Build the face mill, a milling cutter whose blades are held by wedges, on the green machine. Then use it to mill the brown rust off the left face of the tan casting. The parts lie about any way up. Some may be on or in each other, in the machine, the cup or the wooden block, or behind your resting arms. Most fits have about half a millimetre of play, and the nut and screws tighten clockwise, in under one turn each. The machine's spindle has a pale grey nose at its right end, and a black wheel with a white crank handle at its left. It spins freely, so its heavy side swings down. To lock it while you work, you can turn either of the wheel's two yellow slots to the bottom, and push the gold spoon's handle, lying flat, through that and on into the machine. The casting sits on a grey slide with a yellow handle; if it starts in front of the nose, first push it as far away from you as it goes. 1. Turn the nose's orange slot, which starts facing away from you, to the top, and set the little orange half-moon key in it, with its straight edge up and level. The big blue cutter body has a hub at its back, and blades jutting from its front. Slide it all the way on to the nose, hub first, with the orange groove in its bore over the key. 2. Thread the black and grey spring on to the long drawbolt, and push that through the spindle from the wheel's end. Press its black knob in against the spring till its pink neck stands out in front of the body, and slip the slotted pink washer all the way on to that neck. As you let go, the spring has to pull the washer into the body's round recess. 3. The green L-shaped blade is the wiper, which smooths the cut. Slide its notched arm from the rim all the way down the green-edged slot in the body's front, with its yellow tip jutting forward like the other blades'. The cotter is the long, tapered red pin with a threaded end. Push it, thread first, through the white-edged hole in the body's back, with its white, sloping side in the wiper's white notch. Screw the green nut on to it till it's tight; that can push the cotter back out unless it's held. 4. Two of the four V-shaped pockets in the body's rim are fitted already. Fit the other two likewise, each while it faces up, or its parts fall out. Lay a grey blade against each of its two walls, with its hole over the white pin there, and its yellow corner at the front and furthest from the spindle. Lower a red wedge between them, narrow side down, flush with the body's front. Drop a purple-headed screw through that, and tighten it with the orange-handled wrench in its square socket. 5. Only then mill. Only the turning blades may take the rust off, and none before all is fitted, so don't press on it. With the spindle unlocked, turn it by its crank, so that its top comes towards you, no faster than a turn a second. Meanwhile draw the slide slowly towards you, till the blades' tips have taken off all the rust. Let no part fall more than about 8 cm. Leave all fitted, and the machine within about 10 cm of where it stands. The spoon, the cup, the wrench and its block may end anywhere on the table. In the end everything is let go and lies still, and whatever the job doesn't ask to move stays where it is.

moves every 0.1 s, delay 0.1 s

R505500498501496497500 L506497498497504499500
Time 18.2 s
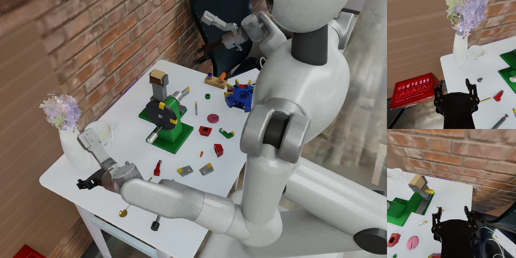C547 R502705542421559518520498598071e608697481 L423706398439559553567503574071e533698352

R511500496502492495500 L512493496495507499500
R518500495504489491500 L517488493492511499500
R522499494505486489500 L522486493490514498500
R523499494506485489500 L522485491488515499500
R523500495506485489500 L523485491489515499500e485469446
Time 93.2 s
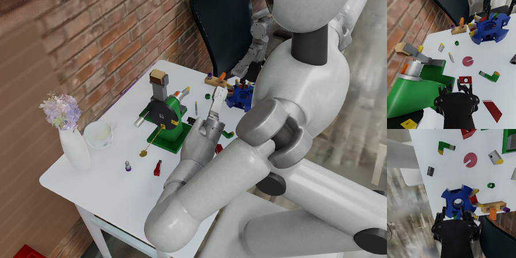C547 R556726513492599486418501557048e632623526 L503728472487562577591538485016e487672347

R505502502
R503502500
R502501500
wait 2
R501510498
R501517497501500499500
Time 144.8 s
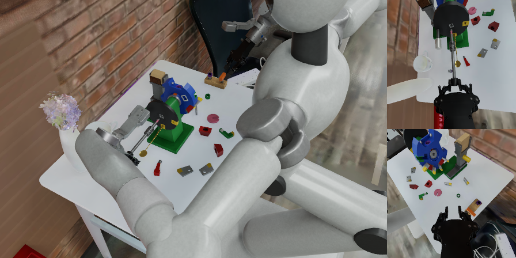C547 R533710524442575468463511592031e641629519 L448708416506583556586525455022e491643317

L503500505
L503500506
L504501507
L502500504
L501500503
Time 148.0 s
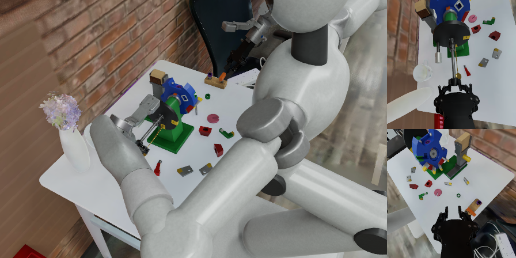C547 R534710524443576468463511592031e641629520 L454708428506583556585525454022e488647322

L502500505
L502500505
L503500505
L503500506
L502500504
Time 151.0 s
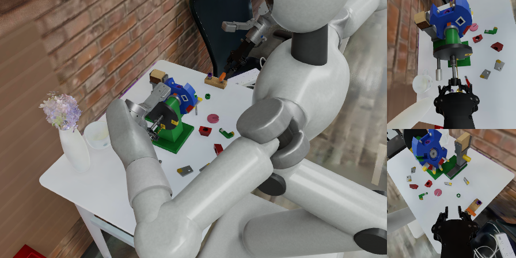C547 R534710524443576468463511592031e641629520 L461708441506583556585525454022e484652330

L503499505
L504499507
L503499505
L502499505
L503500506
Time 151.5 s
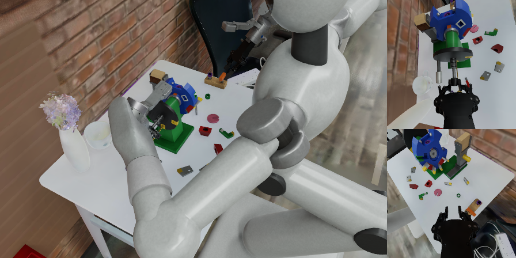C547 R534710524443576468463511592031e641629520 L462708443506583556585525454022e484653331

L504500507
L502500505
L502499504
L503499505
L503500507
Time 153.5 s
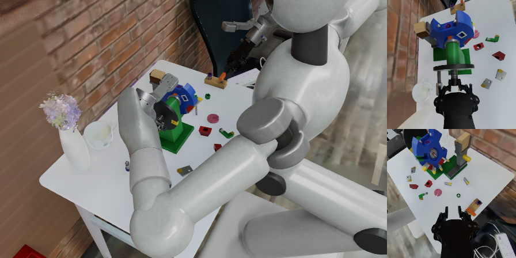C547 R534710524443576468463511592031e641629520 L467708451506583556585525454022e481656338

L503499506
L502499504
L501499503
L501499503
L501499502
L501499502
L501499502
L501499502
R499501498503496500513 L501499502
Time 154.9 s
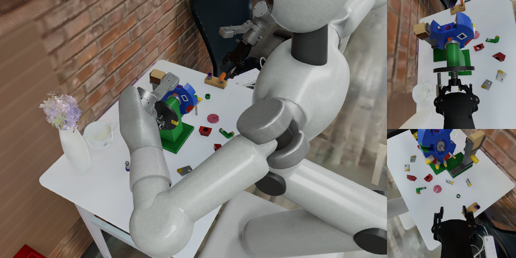C547 R531712522450581470445497583065e637628523 L467708452506583556585525454022e481656338

R491502488511484500505 L501499502
R491503489511485500500 L501499502
R491502489511485500500 L501499502
R491503488511484500500 L501499502
R491503488511484500500 L501499502
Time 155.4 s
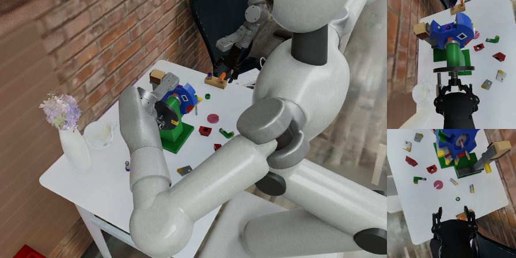C547 R528714519457587476427483566070e631628527 L467708452506583556585525454022e481656338

R492503488511484500500 L501499502
R493503488511484500500 L501499502
R494504487511484500500 L501499502
R494504487511484500500 L501499502
R495505486511485499500 L501499502
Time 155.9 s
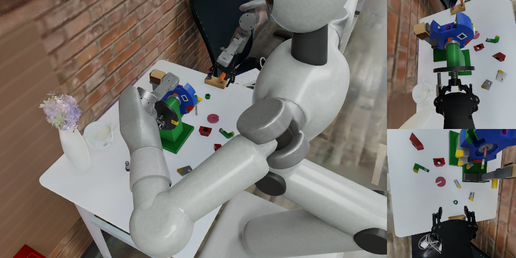C547 R524716515463592484412471538070e624628531 L467708452506583556585525454022e481656338

R496506486511485499500 L501499502
R497506485510484499500 L501499502
R498507485510484499500 L501499502
R498507485511484499500 L501499502
R499507485511485499500 L501499502
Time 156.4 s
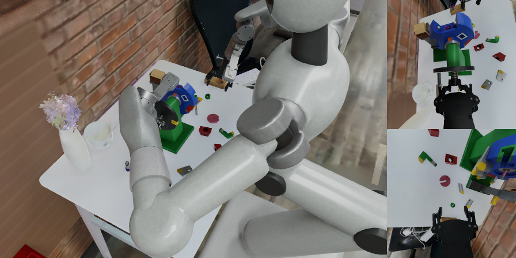C547 R522719510468594495405468506070e616629534 L467708452506583556585525454022e481656338

R499508485511485500500e486507504 L501499502
R500509484511484499500e486508503 L501499502
R504511482510485498500 L501499502
R503510483510485499500 L501499502
R503509483510485499500 L501499502
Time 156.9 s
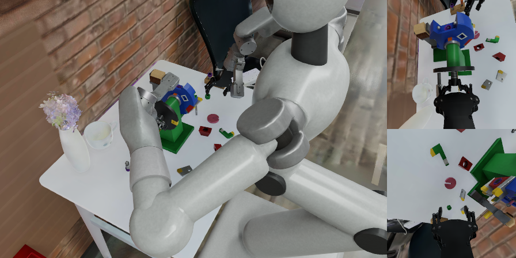C547 R521723504468594507408471473070e608631536 L467708452506583556585525454022e481656338

R503509483511484499500 L501499502
R503510483511484499500 L501499502
R504510482511485499500 L501499502
R503510482511485499500 L501499502
R504510482510484499500 L501499502
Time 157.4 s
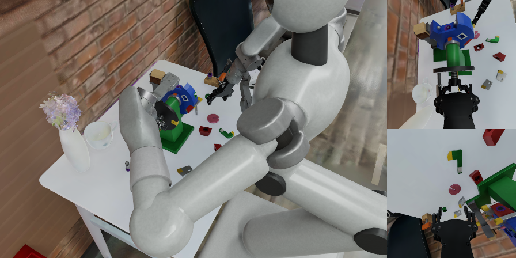C547 R522728497465592520421482442070e596634537 L467708452506583556585525454022e481656338

R504509484510485499500 L501499502
R504507488506491498500 L501499502
R502505489504493499500 L501499502
R501505492506492500500 L501499502
R502505492506492499500 L501499502
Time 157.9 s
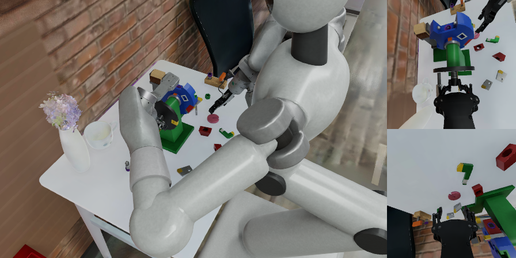C547 R522731492462589525432491427070e587637537 L467708452506583556585525454022e481656338

R502504492504494499500 L501499502
R501503495502496500500e486497498 L501499502
R502503496503496500500e486496498 L501499502
R499501497505495500500 L501499502
R500503495504494500500 L501499502
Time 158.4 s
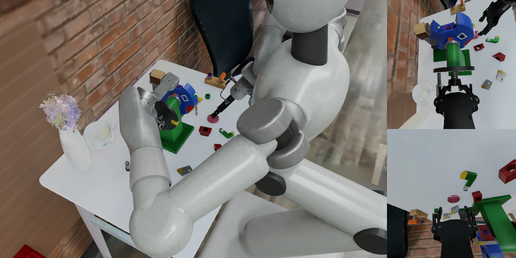C547 R523733490460588527439497421070e580637536 L467708452506583556585525454022e481656338

R500503496503496500500 L501499502
R501502499 L501499502
L501499502
L501499502
L501499502
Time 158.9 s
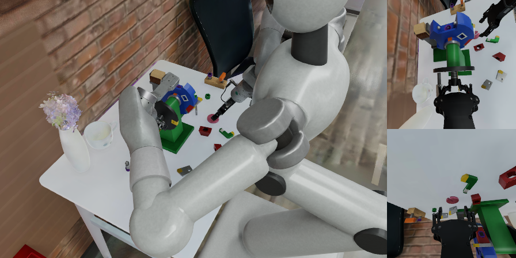C547 R523734488459587528443500418070e577638535 L467708452506583556585525454022e481656338

L501499502
L501499502
L501499502
L501499502
R496507502 L501499502
R493513504 L501499502
R493515504 L501499502
R496508502 L501499502
R497506501 L501499502
R496507501 L501499502
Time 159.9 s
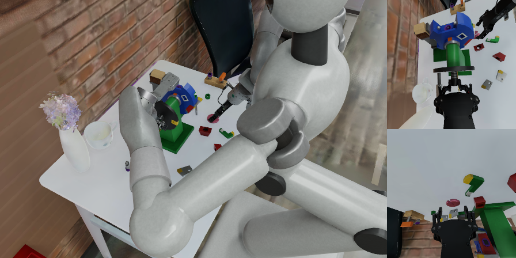C547 R521738490459587529442500418070e575640534 L467708452506583556585525454022e481656338

R496508502 L501499502
R497507501 L501499502
R497506501 L501499502
R497505500 L501499502
R497505501 L501499502
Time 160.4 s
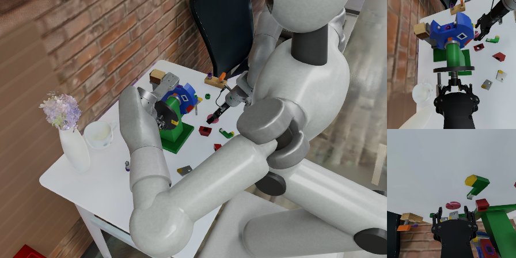C547 R519742491459587529442500418070e574641534 L467708452506583556585525454022e481656338

R498505500 L501499502
R499503500499500500460 L501499502
R500501499499500500460 L501499502
R500500500500500500460 L501499502
R500500500500500500460 L501499502
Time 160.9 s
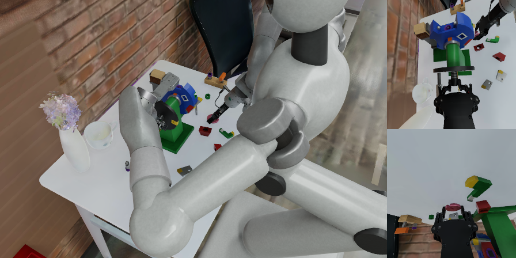C547 R518743491459587528443500418049e574642534 L467708452506583556585525454022e481656338

R500500500500500500460 L501499502
R500500500500500500460 L501499502
L501499502
L501499502
L501499502
L501499502
L501499502
L501499502
L501499502
L501499502
R500494500 L501499502
R500488501 L501499502
R499478500 L501499502
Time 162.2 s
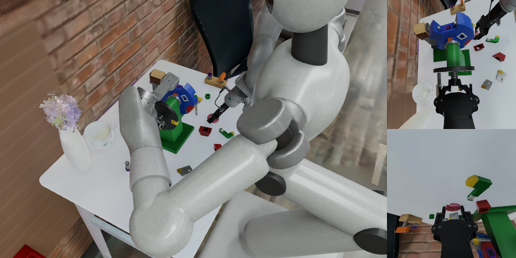C547 R519741492459587528443500418049e575641534 L467708452506583556585525454022e481656338

R499472500 L501499502
R498481500 L501499502
R498493500 L501499502
L501499502
L501499502
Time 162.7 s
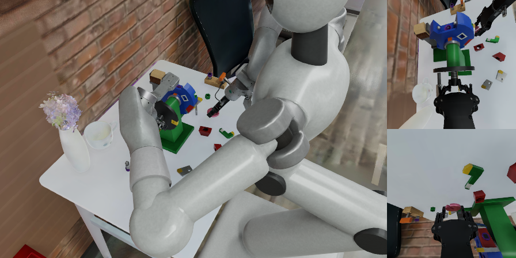C547 R518735492459587528443500418049e580636536 L467708452506583556585525454022e481656338

L501499502
L501499502
L501499502
L501499502
R497494503496500503490 L501499502
R494488506492500505490 L501499502
R493482512488501507490 L501499502
R490478514485501509490 L501499502
R490476518484502509490 L501499502
R490476519484502510490 L501499502
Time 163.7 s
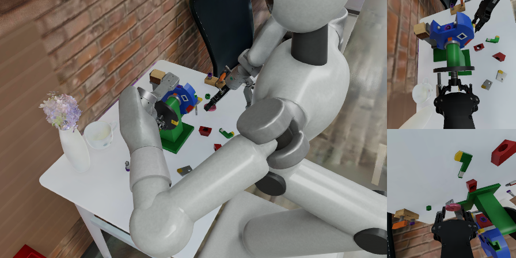C547 R514726494448585506446473420049e599631537 L467708452506583556585525454022e481656338

R488477518485502510490 L501499502
R488480518485502509490 L501499502
R486482513485501509490 L501499502
R485486510485501509490 L501499502
R484488507484501509490 L501499502
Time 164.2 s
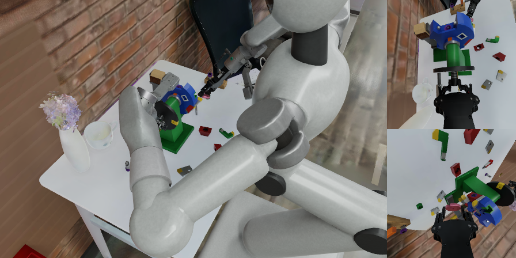C547 R507716498434573482454442433049e616629534 L467708452506583556585525454022e481656338

R485488507484501509490 L501499502
R486490506485501509490 L501499502
R485491504485500508490 L501499502
R485492501484499508490 L501499502
R484493501484500508490 L501499502
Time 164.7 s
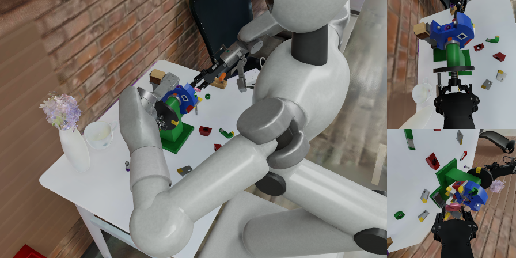C547 R498708499423551463467417455049e615630534 L467708452506583556585525454022e481656338

R485495500484500508490 L501499502
R485495498484499508490e482513504 L501499502
R484496497484499507490e480515503 L501499502
R485499497483499507490 L501499502
R486500495485499507490 L501499502
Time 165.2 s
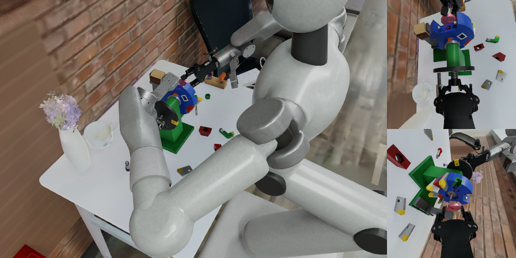C547 R490703498417527451480404479049e607633536 L467708452506583556585525454022e481656338

R486500495488500506490 L501499502
R489501494490499504490 L501499502
R494502496495499502490 L501499502
R496503497497500502490 L501499502
R495502497497500502490 L501499502
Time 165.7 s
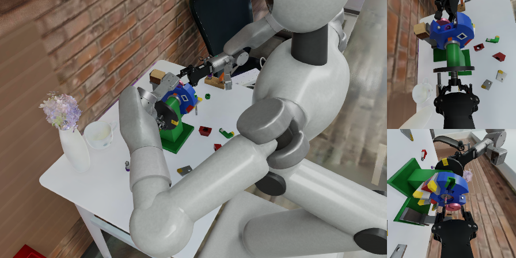C547 R484702496416511447489401496048e597639537 L467708452506583556585525454022e481656338

R495503496497500501490 L501499502
R495502496497500501490 L501499502
R495503496497500502490 L501499502
R495503497497500502490 L501499502
R497503498 L501499502
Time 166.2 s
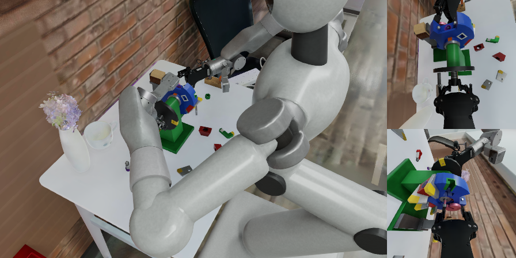C547 R482703494415505447493400502048e593641536 L467708452506583556585525454022e481656338

R498502499 L501499502
L501499502
L501500502
L501499502
L501499502
L501499502
L501499502
L501499502
R502501500499500500490 L501499502
R503501499498500499490 L501499502
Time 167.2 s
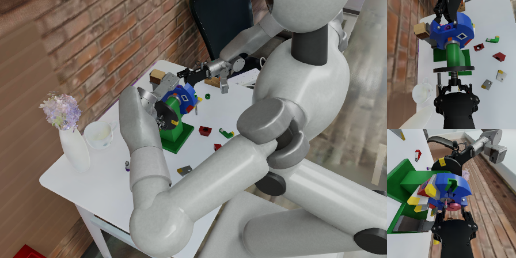C547 R481703494415504447493400503048e592642536 L467708452506583556585525454022e481656338

R504503498 L501499502
R505504497 L501499502
R506504497 L501499502
R505503498 L501499502
R504502498 L501499502
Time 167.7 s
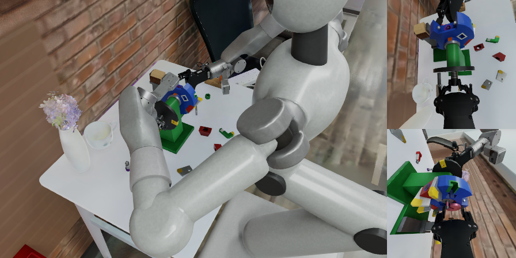C547 R483704493415504447492400504048e593643536 L467708452506583556585525454022e481656338

R504502498 L501499502
R505503497 L501499502
R506504497 L501499502
R507504497 L501499502
R507504497 L501499502
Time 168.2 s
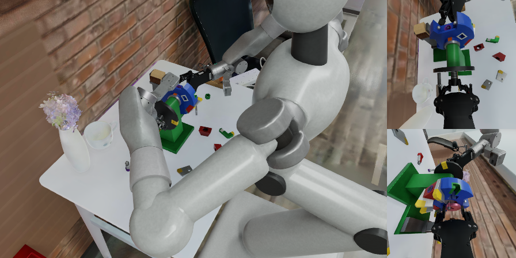C547 R484706492415504447492400504048e593643536 L467708452506583556585525454022e481656338

R506503496 L501499502
R506503496 L501499502
R507503496 L501499502
R507503496 L501499502
R506503496 L501499502
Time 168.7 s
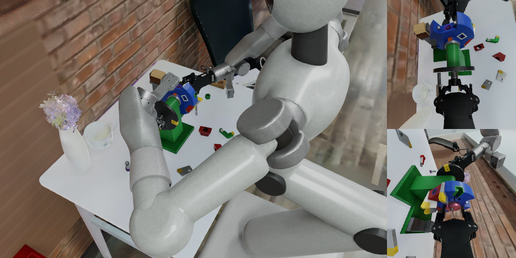C547 R486707491415504447492400504048e594643536 L467708452506583556585525454022e481656338

R506503496 L501499502
R504502497 L501499502
R503501499 L501499502
R502501499 L501499502
R502501499 L501500502
R502501499 L501499502
R502501499 L501499502
R502500499 L501500502
R502500499 L501499502
R502501499 L501499502
R501501498 L501500502
R500500498 L501499502
R498499497 L501499502
R498499497 L501500502
R499499497 L501500502
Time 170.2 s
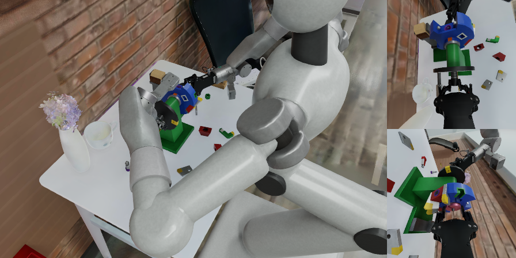C547 R488708490415504447492400504048e595644536 L467708452506583556585525454022e481656339

R499500498 L501499502
L501499502
L501499502
L501499502
L501499502
L501500502
L501499502501500500514
L501499502501500500514
L501500501501500500512
hold
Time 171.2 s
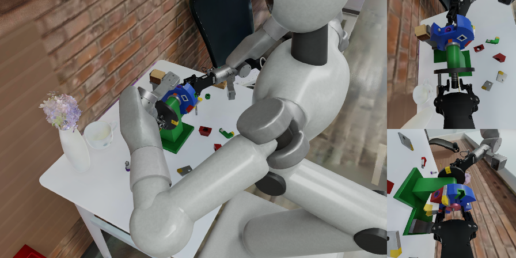C547 R487708489415504447492400504048e594644536 L468708453506582557585526454033e481656339

hold
hold
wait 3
R500499500500500500514 L499493495
R500499500500500500514 L499485490
R500500500500500500512 L498476485
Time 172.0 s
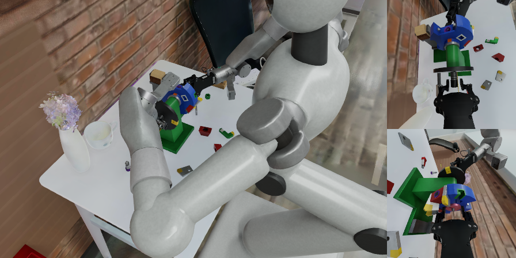C547 R487708489416504447492400504058e594644536 L468706451506582557585525454035e481655337

R500500501 L497472482
L497479487
R508500506 L498491495
R515500510
R511500508
